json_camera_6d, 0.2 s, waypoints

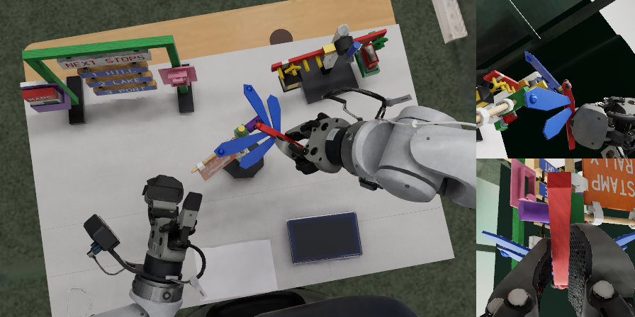R 78 -27 917, -56 -10 82, -40 90 -17, 10. L -86 35 881, 20 -98 -7, 41 15 -90, 115. Camera 1186, 0 -17 -99
{"right": {"position": [0.078, -0.027, 0.917], "rotation": [0.724, 0.424, 0.544, -0.401, 0.901, -0.169], "gripper": 0.010}, "left": {"position": [-0.086, 0.035, 0.881], "rotation": [-0.890, -0.153, -0.429, 0.408, 0.150, -0.901], "gripper": 0.115}}

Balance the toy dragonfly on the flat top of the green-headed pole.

{"right": {"position": [0.066, -0.024, 0.911], "rotation": [0.730, 0.463, 0.502, -0.441, 0.881, -0.171], "gripper": 0.000}, "left": {"position": [-0.083, 0.035, 0.880], "rotation": [-0.893, -0.158, -0.422, 0.400, 0.153, -0.903], "gripper": 0.115}}
